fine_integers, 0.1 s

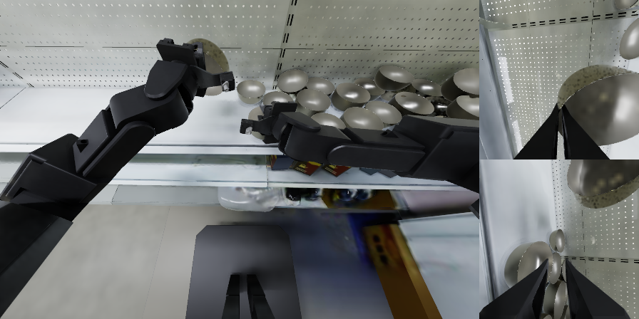R 536 -44 140, 87 36 -35, 41 -11 91, 27. L 591 114 274, 97 -22 11, 12 1 -99, 4. Base. Camera 217 24 428, 49 0 -87, 0 -100 0
53562,-4404,14000,14683,16796,13903,2668,59142,11443,27353,-9953,12896,-14047,435,0,0,0

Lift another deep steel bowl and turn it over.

53503,-4627,13647,15592,17351,13730,2784,57679,14248,27145,-9609,12054,-14151,0,-6,0,-5
